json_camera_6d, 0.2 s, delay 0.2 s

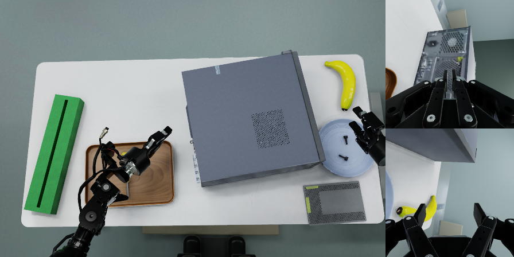R 486 -37 1110, -36 -73 58, -19 -55 -81, 74. L -79 10 1148, 62 -62 48, 25 -42 -87, 10. Camera 1252, -3 -25 -97
{"right": {"position": [0.486, -0.037, 1.110], "rotation": [-0.911, 0.407, -0.060, -0.191, -0.547, -0.815], "gripper": 0.074}, "left": {"position": [-0.079, 0.010, 1.148], "rotation": [-0.741, -0.663, 0.105, 0.251, -0.418, -0.873], "gripper": 0.010}}

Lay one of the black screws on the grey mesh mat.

{"right": {"position": [0.511, -0.019, 1.122], "rotation": [-0.835, 0.546, 0.064, -0.425, -0.568, -0.705], "gripper": 0.065}, "left": {"position": [-0.100, 0.016, 1.150], "rotation": [-0.626, -0.778, 0.057, 0.507, -0.461, -0.728], "gripper": 0.021}}
